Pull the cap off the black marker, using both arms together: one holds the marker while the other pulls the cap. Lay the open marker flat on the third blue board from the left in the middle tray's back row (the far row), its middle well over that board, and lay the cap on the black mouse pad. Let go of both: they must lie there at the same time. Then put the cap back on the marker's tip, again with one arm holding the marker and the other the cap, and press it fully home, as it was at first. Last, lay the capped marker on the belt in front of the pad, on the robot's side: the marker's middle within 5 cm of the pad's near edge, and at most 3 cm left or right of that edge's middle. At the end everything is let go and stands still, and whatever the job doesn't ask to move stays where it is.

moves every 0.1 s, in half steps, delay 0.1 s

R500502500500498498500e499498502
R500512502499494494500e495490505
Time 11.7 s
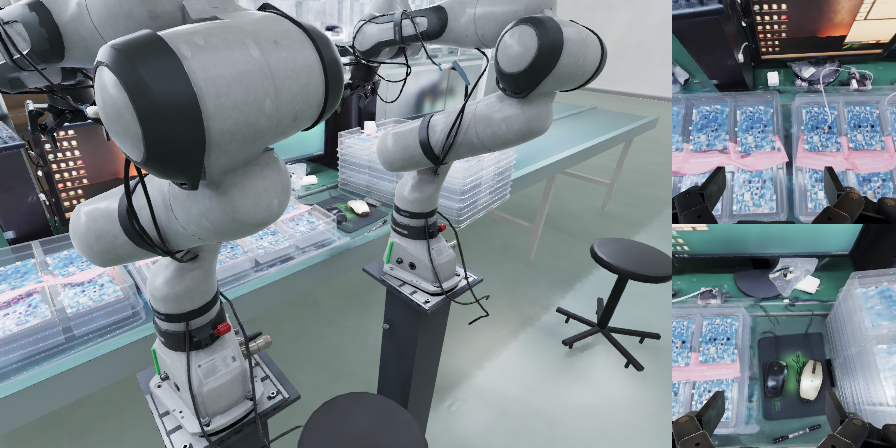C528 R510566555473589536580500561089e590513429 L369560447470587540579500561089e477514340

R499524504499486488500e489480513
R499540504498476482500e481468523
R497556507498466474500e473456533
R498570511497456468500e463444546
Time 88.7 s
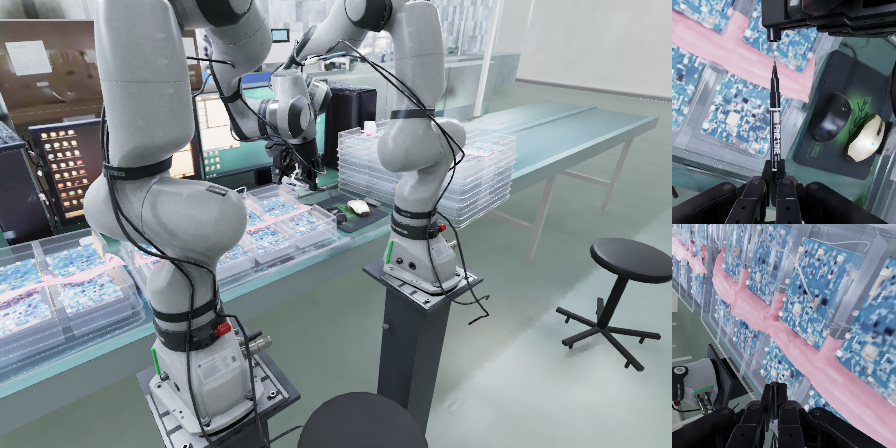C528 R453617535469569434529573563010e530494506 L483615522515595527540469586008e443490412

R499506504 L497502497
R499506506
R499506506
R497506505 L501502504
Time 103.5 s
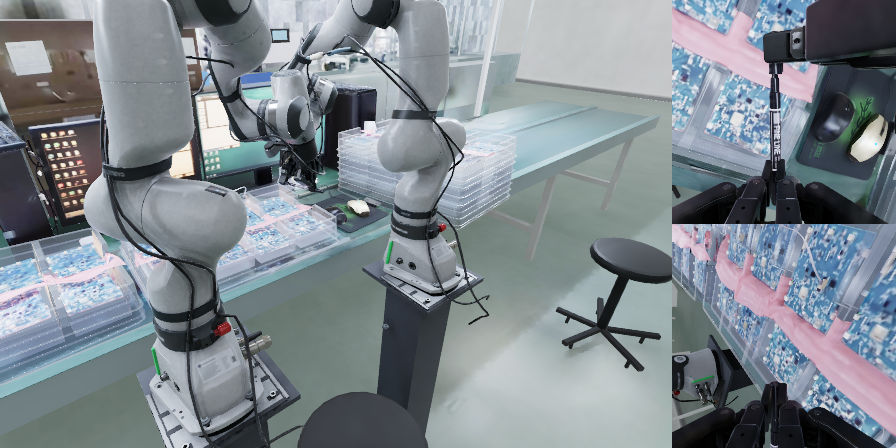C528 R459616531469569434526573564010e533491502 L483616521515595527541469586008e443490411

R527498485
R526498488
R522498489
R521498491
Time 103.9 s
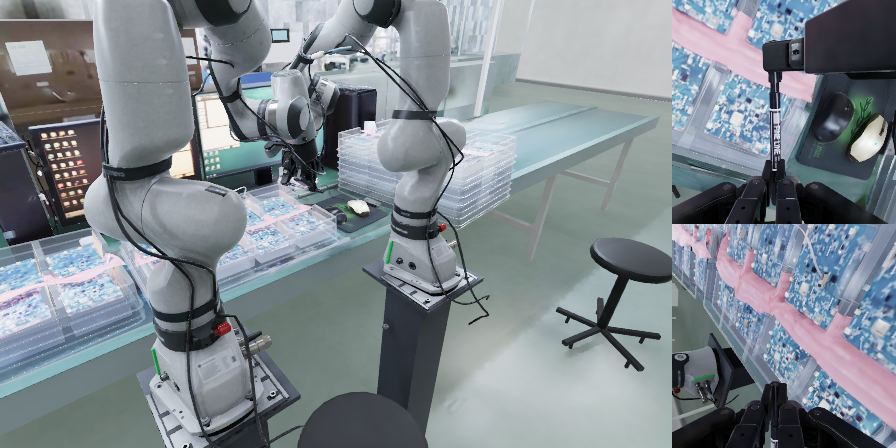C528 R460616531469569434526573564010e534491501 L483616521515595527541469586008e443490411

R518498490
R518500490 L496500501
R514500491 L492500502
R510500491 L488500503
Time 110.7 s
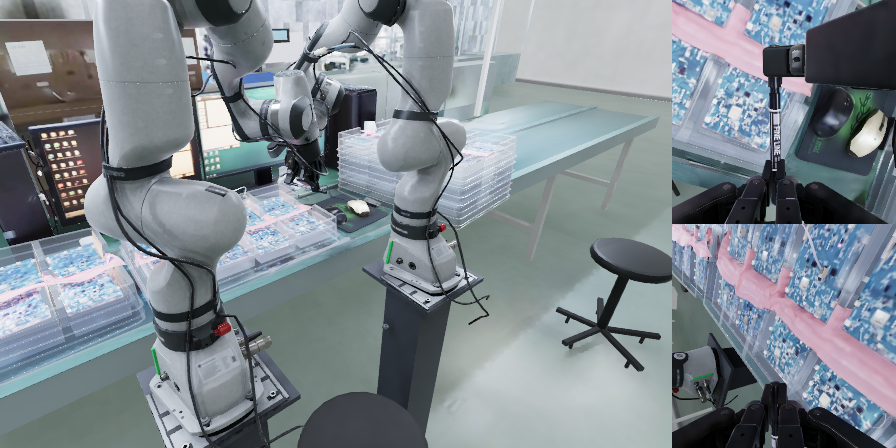C528 R463615530467569435526572564010e537490499 L485616521515595527541469586008e443490411

R511520487 L479498507
R508516484 L479498507
R510512483 L479498509
R510506481 L479496509
R510502483 L479496509
R511498485 L479496509
R512496489 L479496509
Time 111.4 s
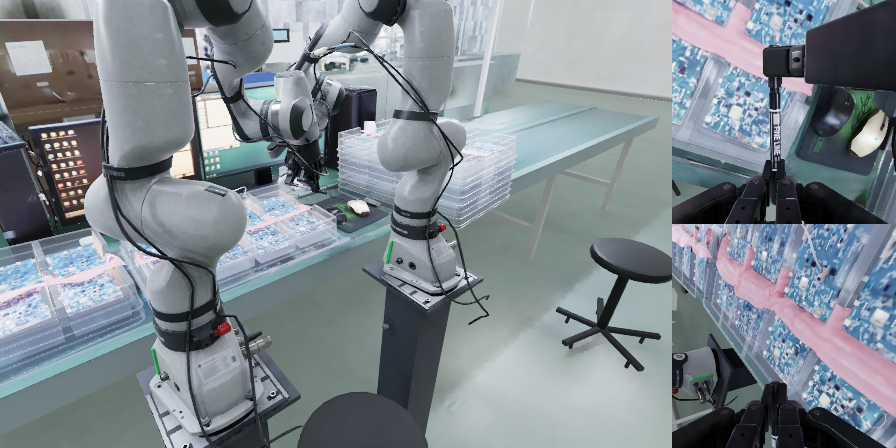C528 R463615529467569436526572564010e537490499 L485616520515595527541469586008e443490411

R515496492 L479496509
R516498496 L479498509
R518500500 L479498509
R519504502 L479498507
R521508503 L479498507
R521512503 L479498507
R521516503 L479498507
R518520500 L479498507
R518522496 L479498507
R517520494 L479498507
R517516492 L477498507
R517514492 L477498507
R517512492 L477498507
R517512492 L477498507
R515512492 L477498507
R515512492 L477498507
R515512492 L477498507
R515512492 L477498507
R515512492 L477498507
R515512492 L477498507
R515512492 L477498507
R515512492 L477498507
R515512492 L477498507
R515512492 L477498507
R515512492 L477498507
R515512492 L477498507
R518512490 L477498507
R522510487 L477498507
R525510486 L477498507
R529508483 L477498507
R531508482 L477498507
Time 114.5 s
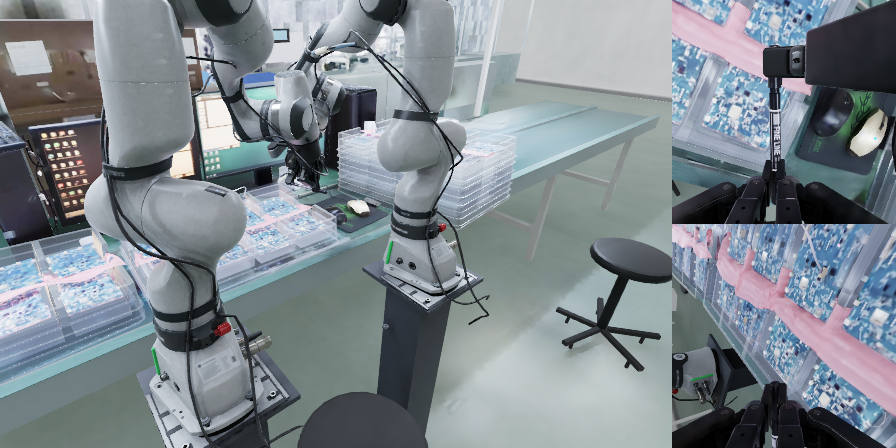C528 R464615530467569436526572564010e537489498 L486616521516595527541469586008e443490411

R531506482 L475498508
R529506483 L473498508
R527506483 L472498511
R525506484 L470498511
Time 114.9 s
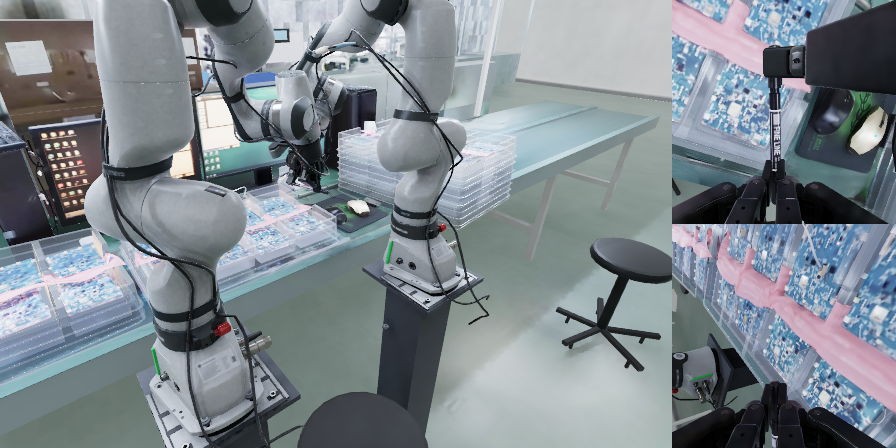C528 R465615529466569436526572564010e538489498 L487616520516595527541469586008e443490411

R525506484 L470498511
R525508484 L470498511
R525508484 L470498511
R525508484 L470498511
R525508484 L470498511
R525508484 L470498511
R523508484 L470498511
R523508484 L470498511
R523508484 L470498511
R523508484 L470498511
R517506486499496496491 L470498511
R514506489500496498491 L470498511
R506504490 L470498511
R499502494500496500491 L468498512
R491502498 L470498511
R485500499500496502491 L470498511
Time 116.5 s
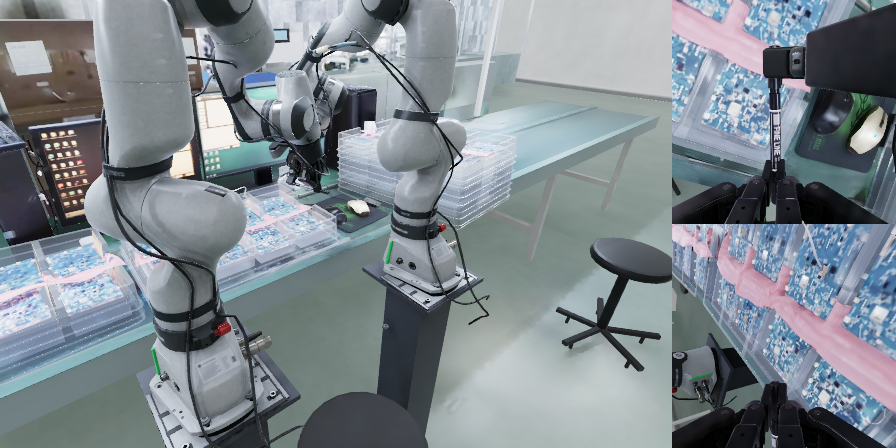C528 R465615529466569436525572565010e538489497 L487616520516595527541469586008e443490411

R480500503 L470498511
R474498504501496504491 L469498509
R471498507 L471500509
R469498507 L475500506
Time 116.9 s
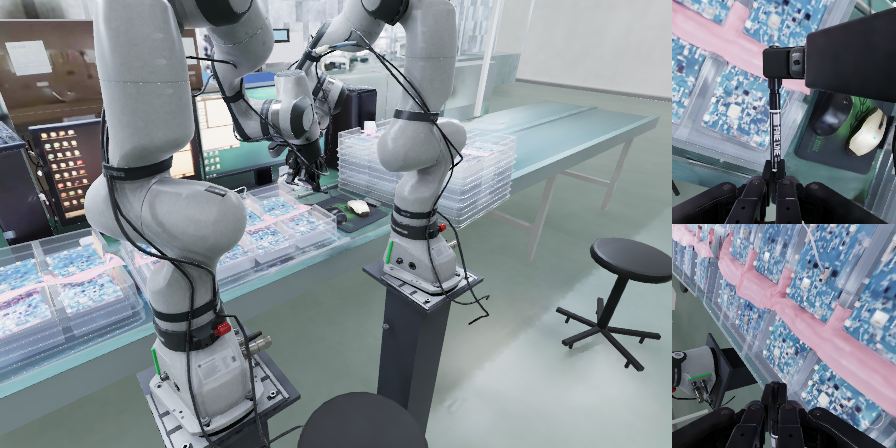C528 R464614530466570437524571566010e538489497 L486615521516595527541469586008e443490411

R467500508 L477500505
R467502510 L481502505
R465502510 L482502502
R463502511 L484502502
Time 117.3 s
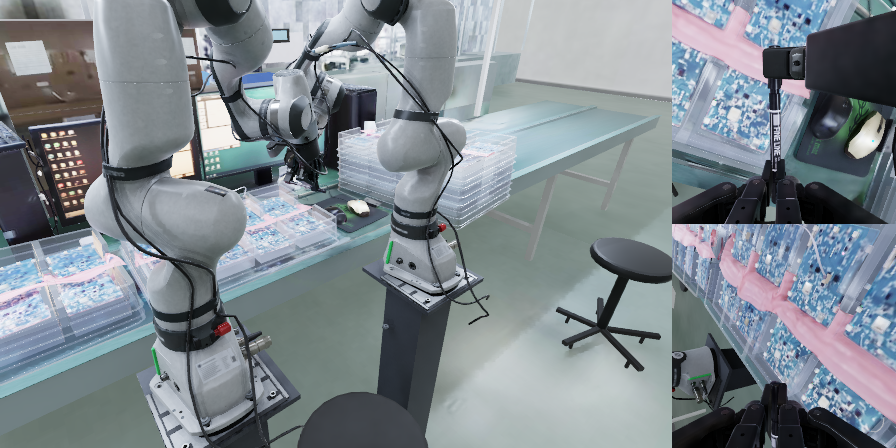C528 R462614530466570437523571566010e537489497 L484615521515595527540469586008e443490411

R465502510 L486502501
R467502510 L488502501
R472502511 L492502500
R474502510 L494502499
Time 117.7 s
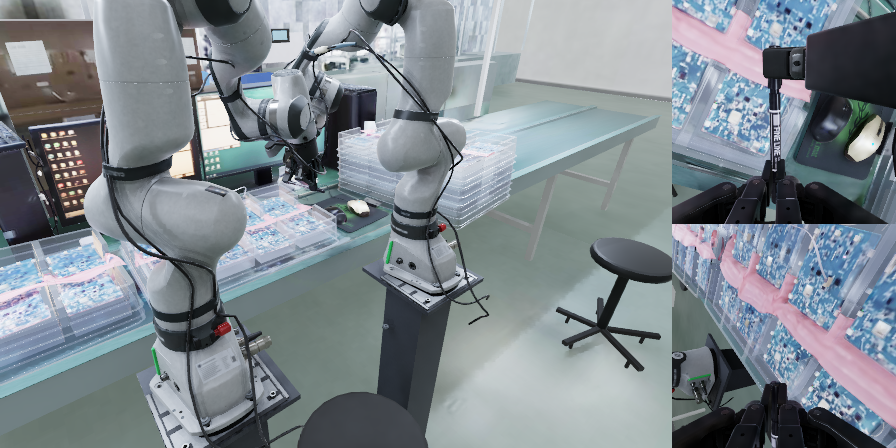C528 R461614530466570437522571567010e537489498 L483615522515595527539469586008e443490411

R478502509 L497502497
R483502506 L503502495
R489502505 L509502494
R491502506 L511500493
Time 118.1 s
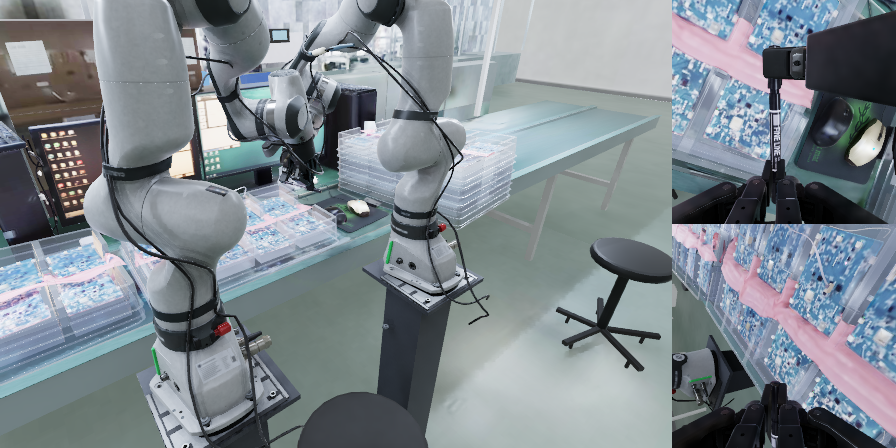C528 R459614531467569436522572566010e535490499 L481616522515595527539469587008e442490411

R493500506 L513500495
R493498506 L513498495
R493496506 L514498497
R493496506 L514496497
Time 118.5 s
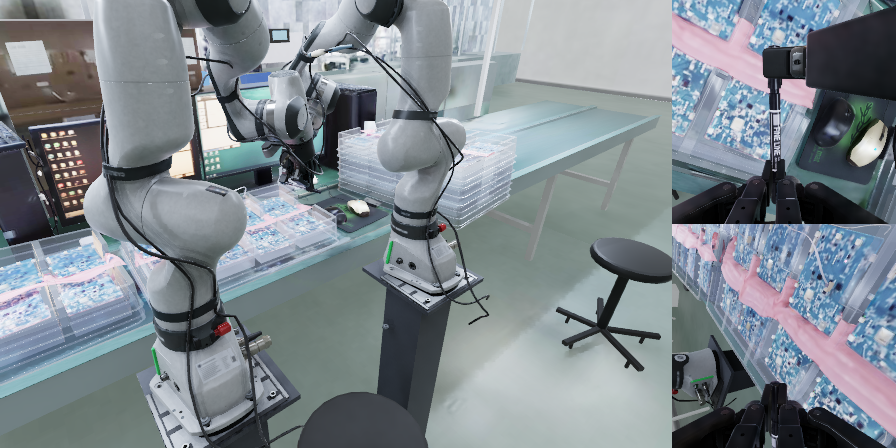C528 R459615531467569435523572565010e535490500 L481616522514595527540469586008e442490411

R493496506 L514496497
R493496506 L514496497
R493496506 L514496497
R493496506 L514498497
R493496506 L514498497
R492498510 L514498497
R491498512 L514498497
R489500515 L514498497
R488502517 L513498495
R487502515 L511498495
R485504516 L511498495
R481502517 L513498495
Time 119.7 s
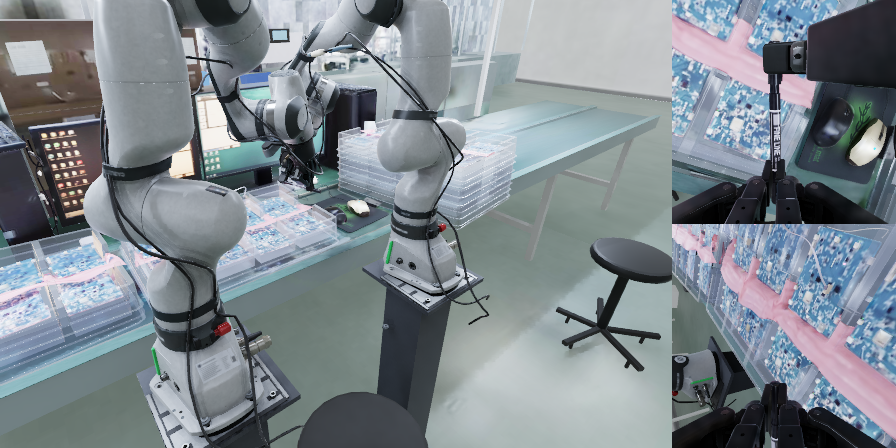C528 R458614531466569436523572565010e534491500 L481616522514595527540469586008e443490411

R479504517 L511500495
R489510505
R495514497 L484500504
R498516492 L482500504
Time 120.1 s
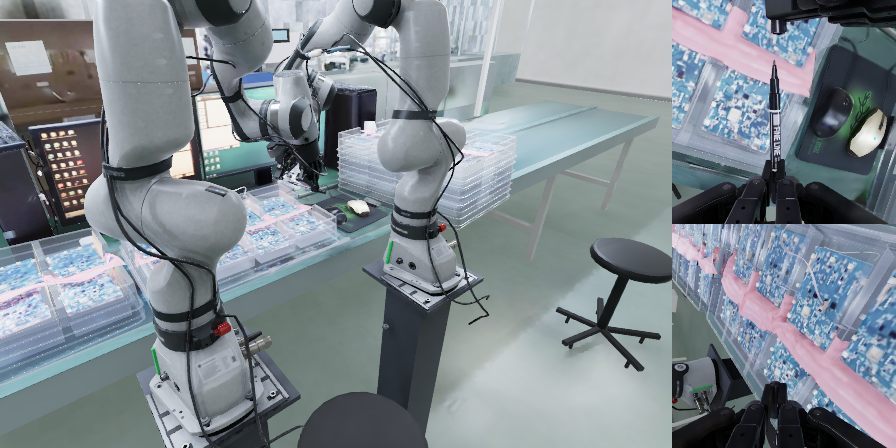C528 R454613535465569437523572566010e533491502 L485615521515595527542469585008e443490411

R500514492 L484500504
R504514491 L488500503
R508514490 L494500501
R510514489
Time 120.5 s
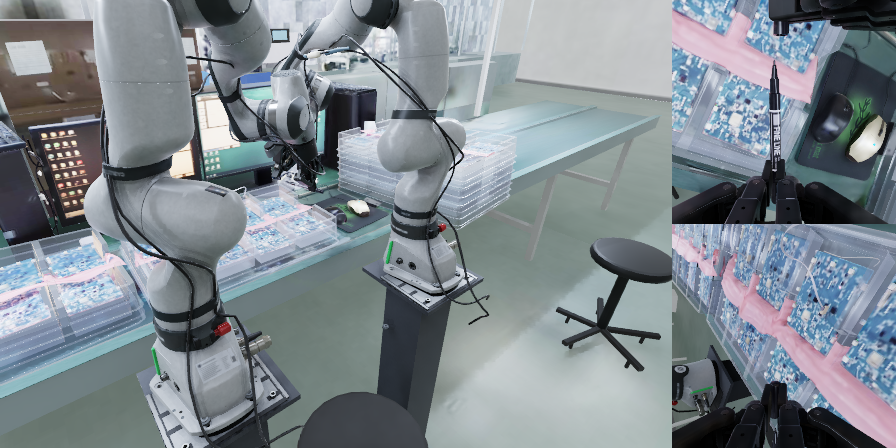C528 R452613535465569437523572566010e532492503 L483615522515595527540469586008e443490411

R512514489
R512514489
R510510489
R510506491
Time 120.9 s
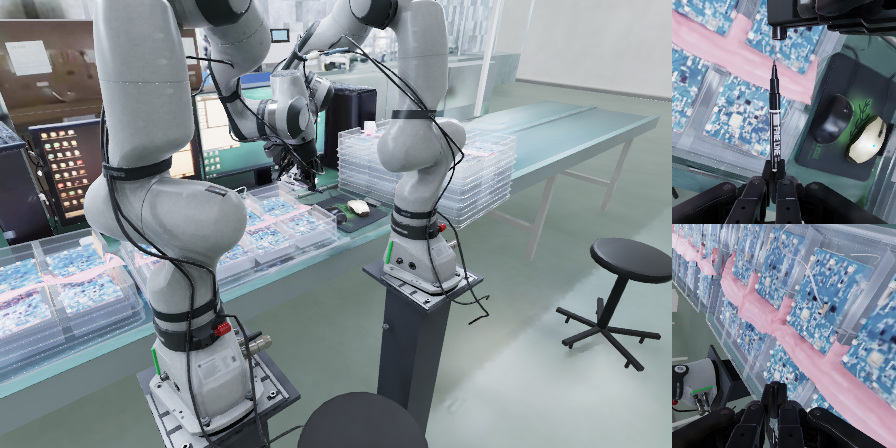C528 R453614535466569436524572565010e532492503 L482615522515595527540469586008e443490411

R509502494
R507500496
R506500499
R506498499
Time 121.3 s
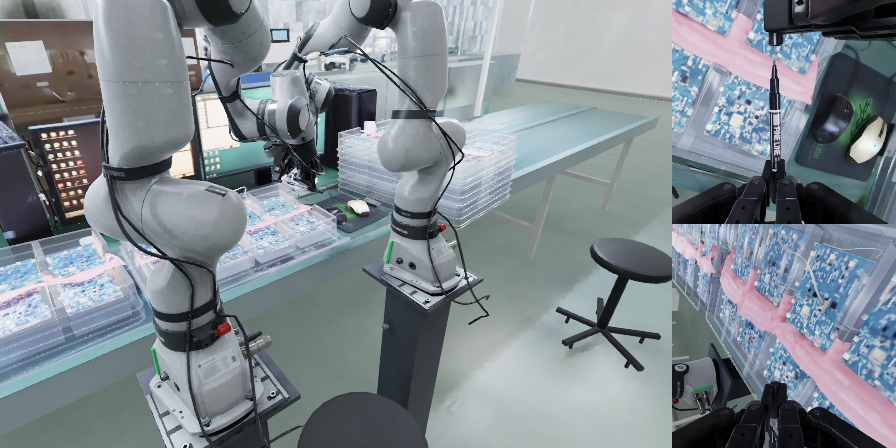C528 R453615534466569436524572565010e532492503 L482616522515595527540469586008e443490411

R504498501
R504498501
R504498501
R504498501
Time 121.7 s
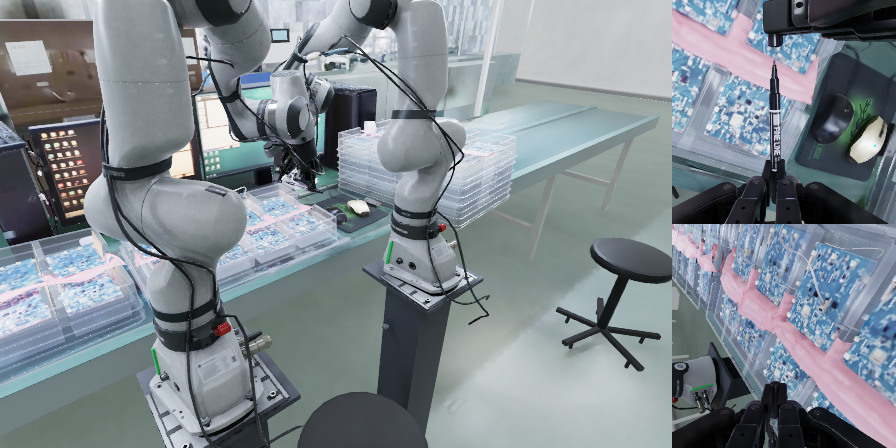C528 R453615534466569436523572565010e532492503 L482616522515595527540469586008e443490411

hold
hold
hold
hold
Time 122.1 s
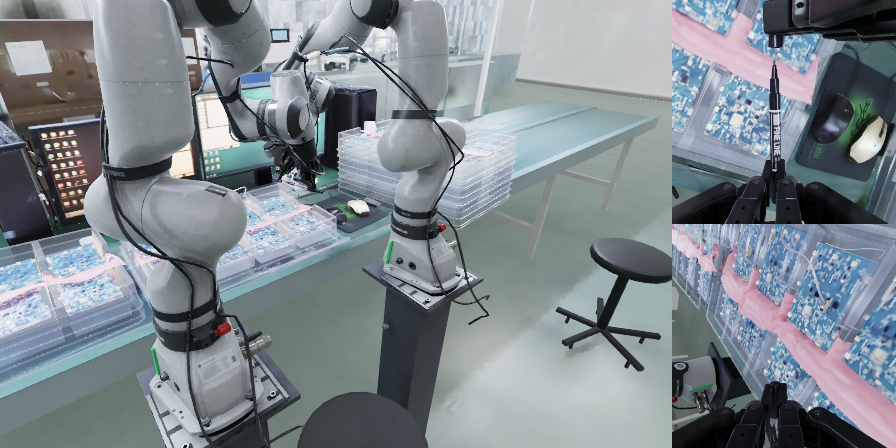C528 R453614534466569436523572565010e532492503 L483616522515595527540469586008e443490411

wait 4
R500498498
R499494494500498500491
R501494494
R501494494500496500491
R503496493
R502496491
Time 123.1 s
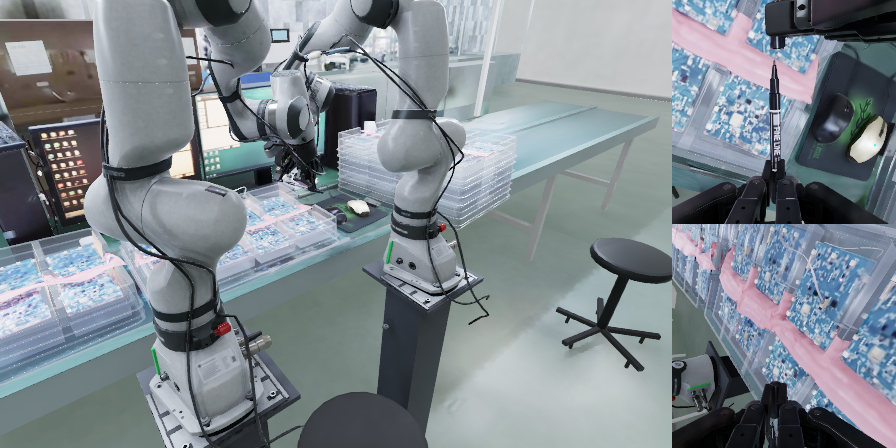C528 R454614534467570436522571566010e533492502 L483616522515595527540469586008e443490411

R502496491
R502496491
R504496491
R504496491
R504496491
R506496492
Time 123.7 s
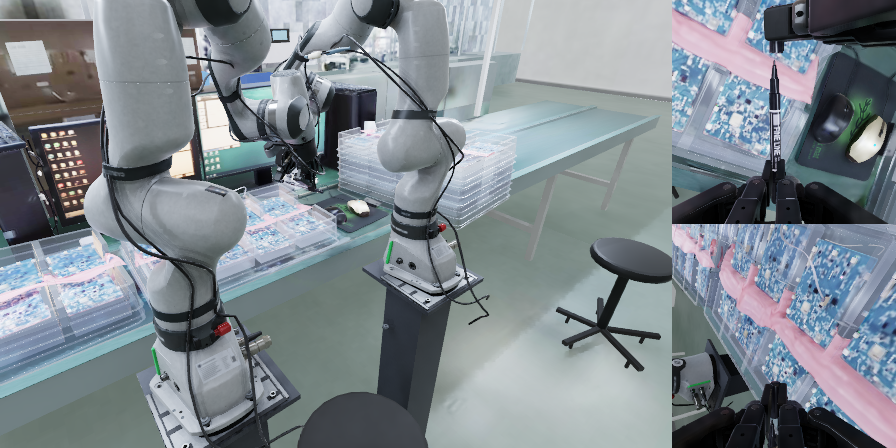C528 R455614533467570436522571567010e533491502 L483615522515595527540469586008e443490411

R506496492
R508496492
R510496491
R511496493
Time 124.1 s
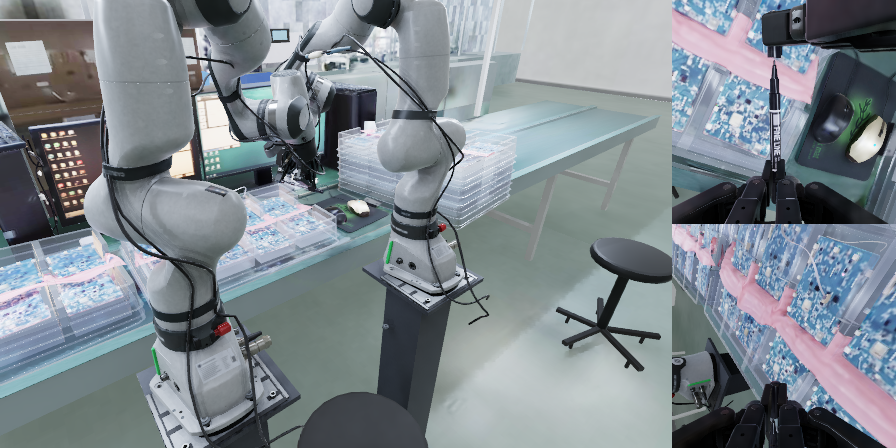C528 R455614533467570436522571567010e533491502 L483615522515595527540469586008e443490411

R513496493
R513496495
R512496497
R508498500
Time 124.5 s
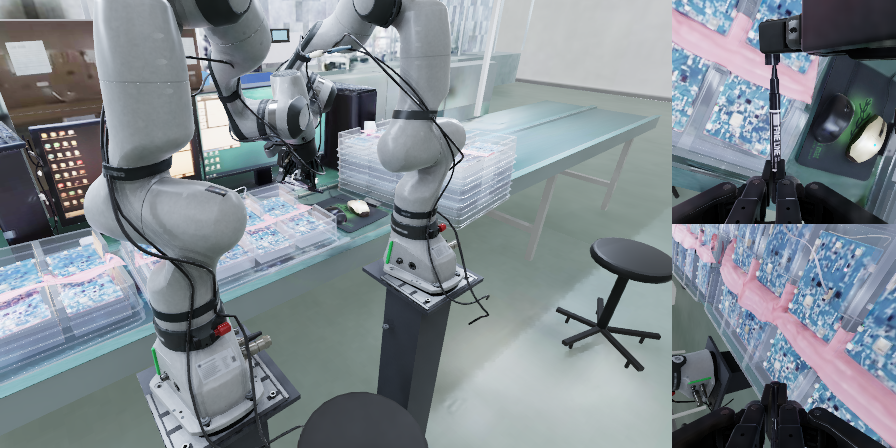C528 R456614532468570436522571567010e534491501 L483615522515595527540469586008e443490411

R506498501
R504498501
R504498501
R502498501
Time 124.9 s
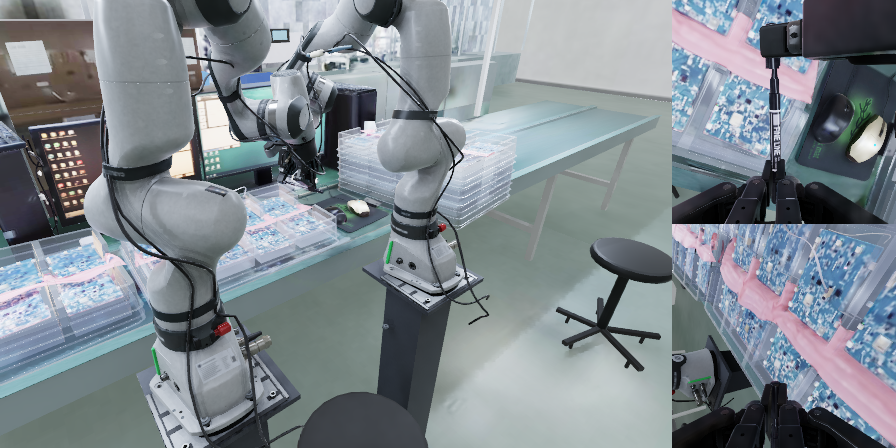C528 R457615532467570436522571567010e534491501 L483615522515595527540469586008e443490411

hold
hold
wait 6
R503496497
R507496494
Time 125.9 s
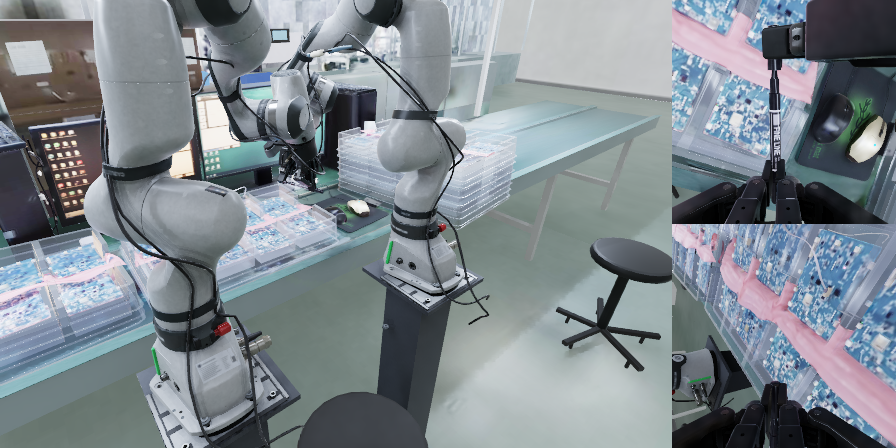C528 R457614532467569436522572566010e534491501 L483615522515595527540469586008e443490411

R511498495
R515498494
R519500493
R522500491
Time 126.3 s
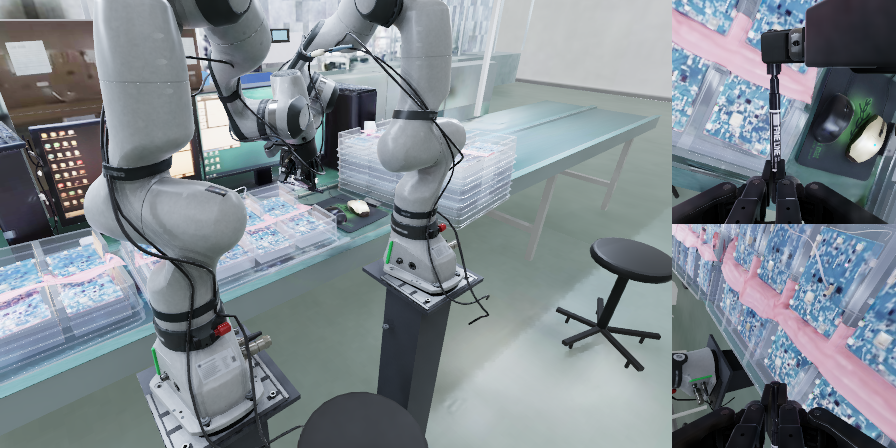C528 R458614531467569436521572566010e535490500 L483615522515595527540469586008e443490411

R524502490
R524502488
R522502491
R524502488 L496500501
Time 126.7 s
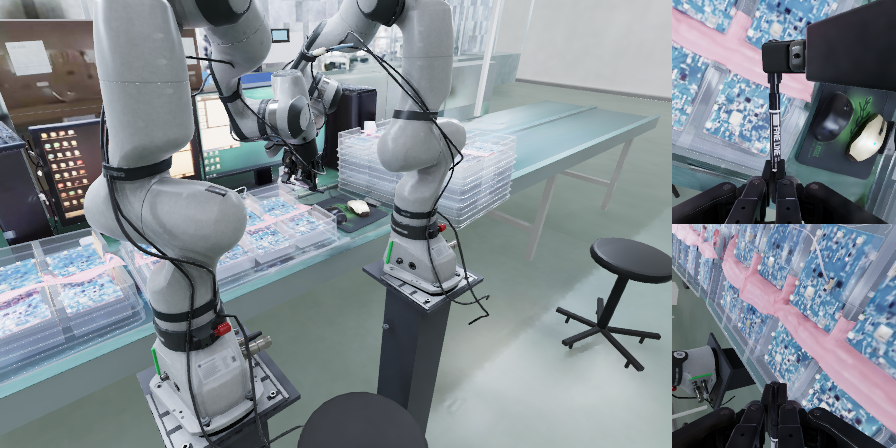C528 R461614530467569436521572566010e536490499 L483615521515595527541469586008e443490411

R528504487 L492500502
R529504485 L490500502
R529506485 L490502502
R524506488 L490502502
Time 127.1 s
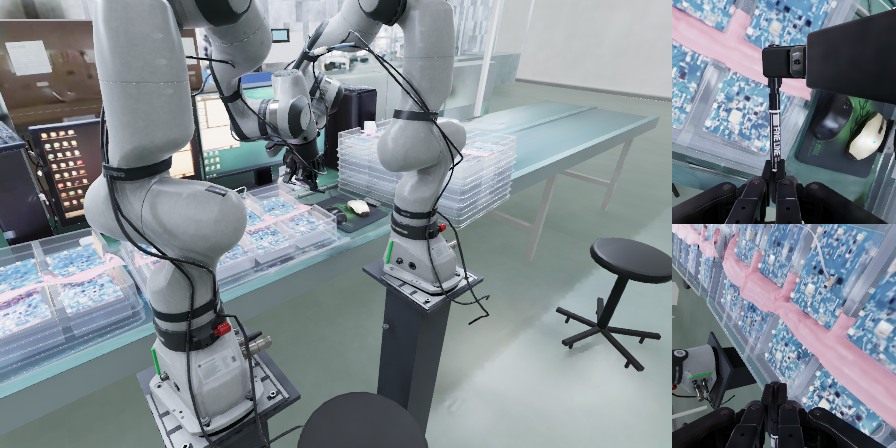C528 R462614530466569436521572566010e537489498 L484615521515595527541469586008e443490411

R524506488 L490502502
R522508487 L488502503
R522508487 L488502503
R522508487 L488502503
R522508487 L488502503
R522508489 L488502503
R520508489 L488502503
R520508489 L486502503
R520508489 L486502503
R520508489 L486502503
R520508489 L486502503
R520508489 L486502503
R520508489 L486502503
R520508489 L486502503
R520508489 L486502503
R527512483499498496491 L477502507
R536514479497496495491 L468500512502498501492
R543518473497494495491 L459498518503496503492
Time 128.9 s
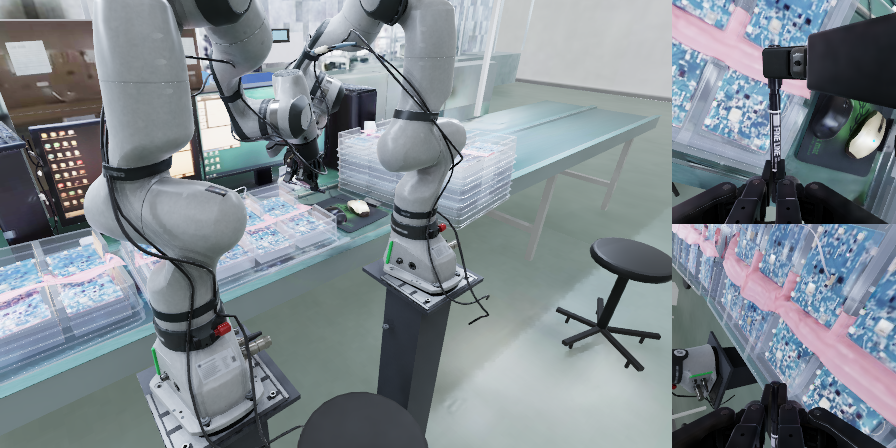C528 R462614530466569436521572566010e537489498 L484615521516595527541469586008e443490411

R550520470496494493491 L450498522505496503492
R558522466494492491491 L440496526505496505492
R565526460493492489491 L431494531505496505492
R565526460493492489491 L431494531505496505492
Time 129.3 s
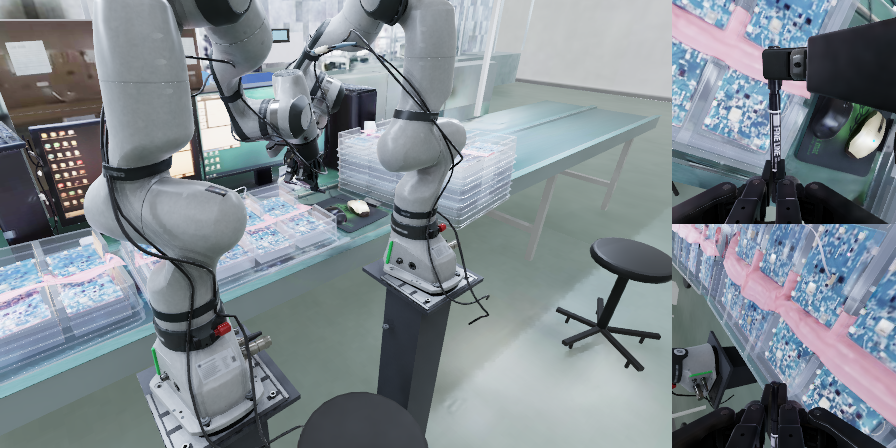C528 R463614529466569436520572566010e537489498 L484615521516595527540469586008e443490411

R565526460493492489491 L431494531505496505492
R554520469496494491491 L442496526505496505492
R543518473496494493491 L453498519503496503492
R536514479496496493491 L461498517
R534514480497496495491 L462500515
R529512483499496494491 L470500511503498503492
R525510486 L476500510
R520508489499498496491 L481502507502500501492
R515508492 L486502503
R511506495500500498491 L492502502
R509506496 L492504500
R509506496 L492504500
R509506496 L492504500
R509506496 L492502500
R509504496 L492502500
R509504496 L492502500
R509504496 L492502502
R509504496 L492502502
R509504496 L492502502
R509504496 L492502502
R509504496 L492502502
R509504496 L492502502
R509504496 L492502502
R509504496 L492502502
R507504496 L492502502500500502522
R507504496 L492502502500500502522
R507504496 L492502502500500502521
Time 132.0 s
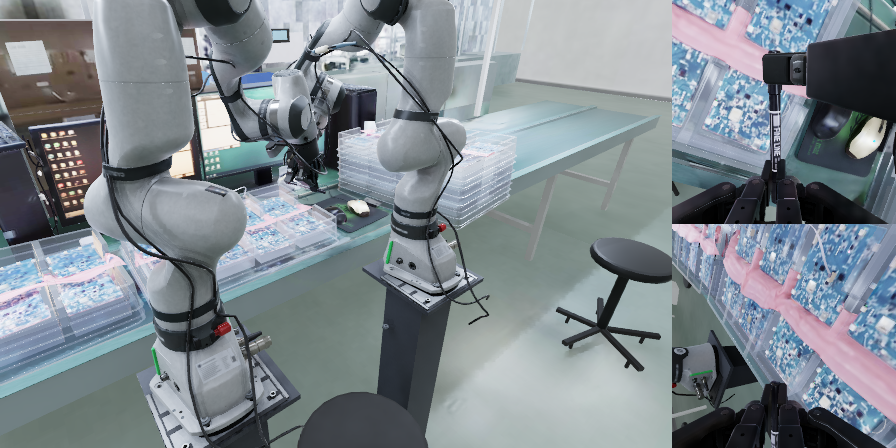C528 R464614529467569436521572566010e538489497 L484615521515595527540469586013e443490411

R499498502 L503502497500502502511
R490494511 L517502494
R486492511 L521502493
R488496511 L519500493
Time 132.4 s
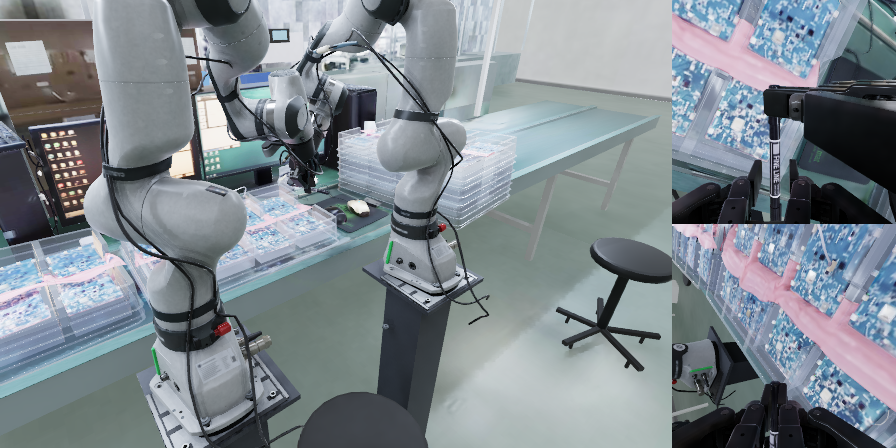C528 R466615528467569435521572566010e538489497 L482615522514595527541469586029e443490411

R488498509 L516500496
R490500509 L508500498
R491502506
R493504504
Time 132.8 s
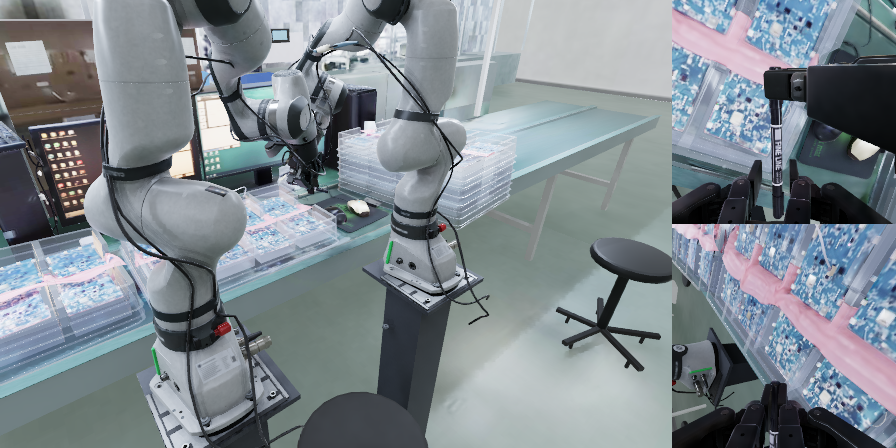C528 R465614528467569436521572567010e538489497 L483615521515595527542469586029e443490411

R494504501
R496506501
R496506499 L497478495
R496506499 L493454487
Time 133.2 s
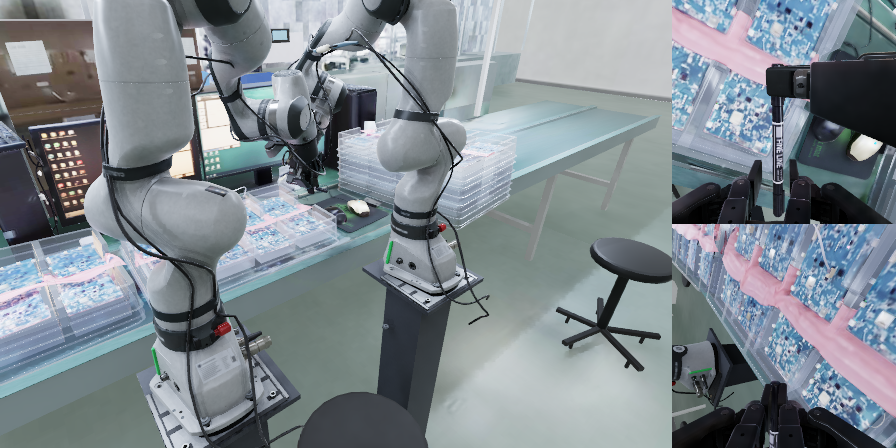C528 R465614529467569436521572567010e538489497 L483615521515595527541469586029e443490410

R496504499 L484428477500500500505
R496500499 L477408464498500500505
R496498499 L474410459
R510500500504494499491 L459414448
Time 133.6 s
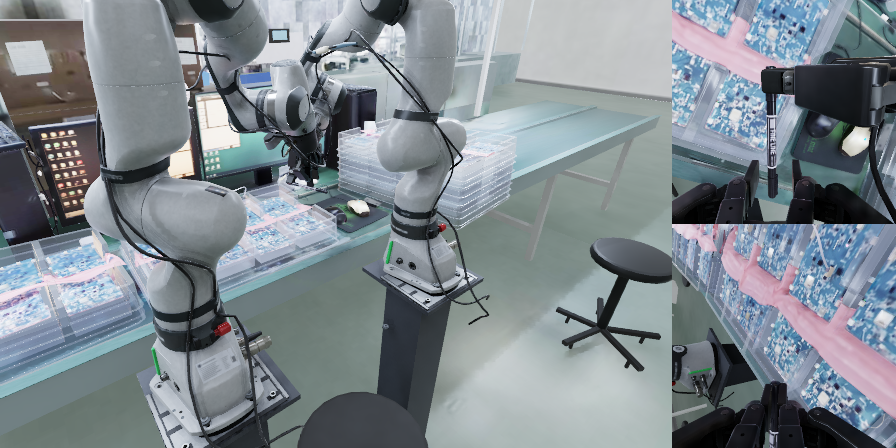C528 R465615529467569436521572566010e538489498 L483606520515595528541468586034e441488404

R525502500508488498491 L447422439
R535502500510484498491 L445436439
R556504501516474498491 L437442433
R572504502520468497491 L434446429
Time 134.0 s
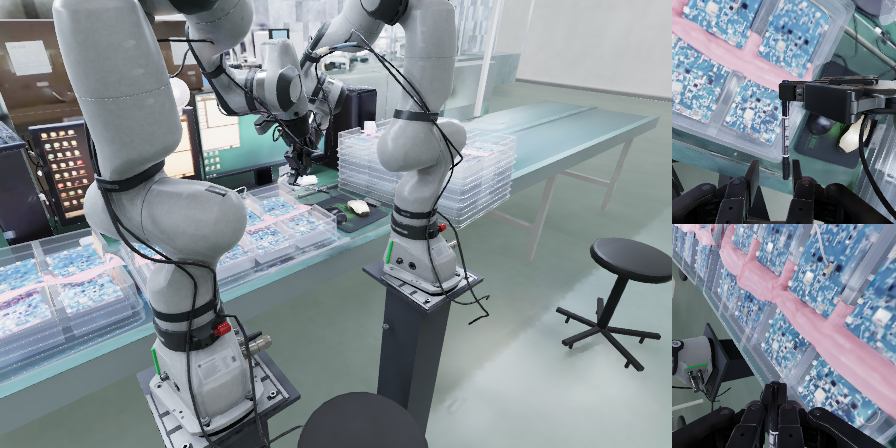C528 R466615529470570436519570569010e538489497 L478597515515595528539468586034e438486393

R573500503520468499491 L437452433
R589500502522464499491 L439454434498506500505
R603502501526458498491 L442454436498506499505
R617504499528454497491 L457466448498506499500
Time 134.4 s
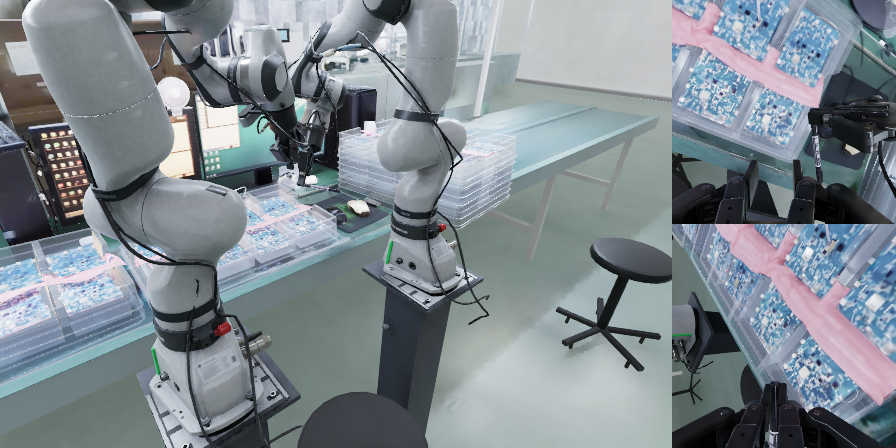C528 R476617531484577439505563578010e540488495 L469590507514595528538469587039e434485381

R621504500531452499491 L473476463498506499500
R623504500531452501491 L486488475498506499500
R623504500533450500491 L494494483498506499500
R623508500533450500491 L495496487498506499500
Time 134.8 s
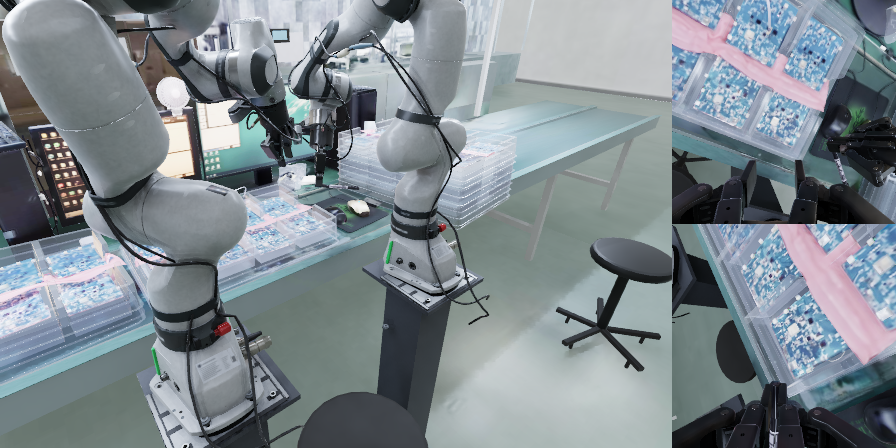C528 R491618532499585447487553584010e544487489 L466587503514595529538468587039e432486375

R621514500533450500491 L495496489498506499500
R617524501531450503491 L496494491
R615534500532450505491 L496494493
R588526498524464505491 L497496497
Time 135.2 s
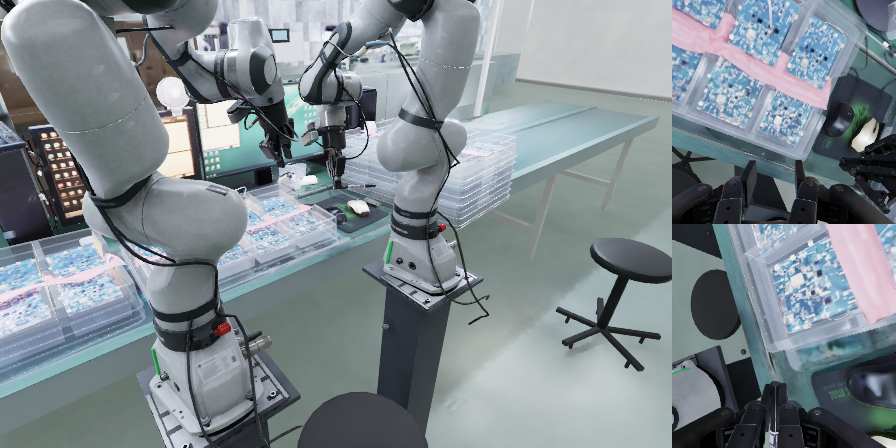C528 R504621533510590459469542585010e549486483 L465587502515595528540469586039e432486374

R578538498522466505491
R574550501522466507491
R569554504522468507491
R564568501518470508491
